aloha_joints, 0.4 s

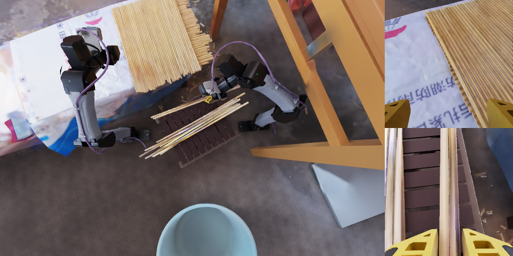R joints 58 90 109 -75 -33 -40, 113 -58 343, -20 69 -70, 95 30 1, 16. L joints -8 76 105 -59 0 0, 347 352 422, 85 -12 -51, -15 -99 0, 60. Camera -114 26 1028, 13 -1 -99, -9 -100 0
[-0.141, 1.335, 1.832, -1.035, 0.004, 0.008, 0.64, 1.008, 1.564, 1.900, -1.315, -0.568, -0.698, 0.18]

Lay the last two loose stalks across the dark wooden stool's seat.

[-0.141, 1.333, 1.832, -1.035, 0.004, 0.009, 0.65, 1.375, 1.720, 2.139, -1.375, -0.382, -0.489, 0.00]
